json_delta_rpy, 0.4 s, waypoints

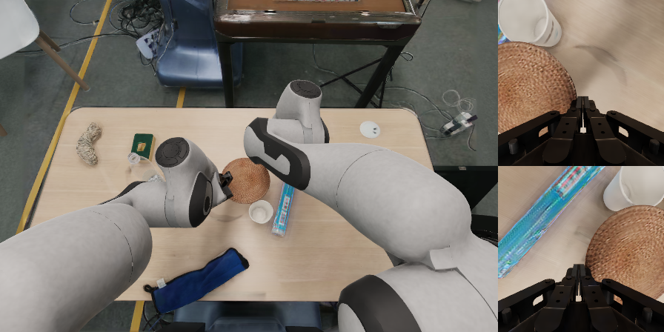R 589 -63 113, -11 17 -98, -51 84 20, 1. L 492 90 110, 9 -17 -98, -50 85 -19, 1. Camera 236 -10 891, 40 1 -91, 4 -100 0

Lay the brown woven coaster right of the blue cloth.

{"right": {"position": {"x": -60.0, "y": -55.7, "z": 42.9}, "rotation": {"roll": 0.4, "pitch": 0.3, "yaw": -4.0}, "grip": 0.00}, "left": {"position": {"x": -40.7, "y": -57.0, "z": 45.9}, "rotation": {"roll": -0.7, "pitch": -0.8, "yaw": -3.4}, "grip": 0.00}}
